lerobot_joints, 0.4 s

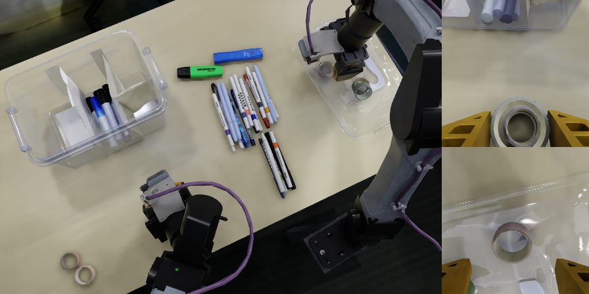R joints -28 118 88 -63 -8 -104, 343 -388 53, 4 15 -99, 97 -25 0, 61. L joints -48 74 26 -3 -36 -35, 263 81 70, 77 1 -63, 1 -100 -1, 38. Camera 129 27 830, 21 -12 -97, -50 -86 0
{"right_j1.pos": -28.4, "right_j2.pos": 117.6, "right_j3.pos": 88.5, "right_j4.pos": -63.1, "right_j5.pos": -8.4, "right_j6.pos": -103.8, "right_grip.pos": 66, "left_j1.pos": -48.4, "left_j2.pos": 74.5, "left_j3.pos": 26.0, "left_j4.pos": -2.8, "left_j5.pos": -36.0, "left_j6.pos": -35.4, "left_grip.pos": 41}

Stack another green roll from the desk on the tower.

{"right_j1.pos": -28.3, "right_j2.pos": 118.4, "right_j3.pos": 86.7, "right_j4.pos": -59.6, "right_j5.pos": -8.4, "right_j6.pos": -103.2, "right_grip.pos": 66, "left_j1.pos": -48.5, "left_j2.pos": 75.1, "left_j3.pos": 25.9, "left_j4.pos": -1.3, "left_j5.pos": -35.6, "left_j6.pos": -35.5, "left_grip.pos": 0}
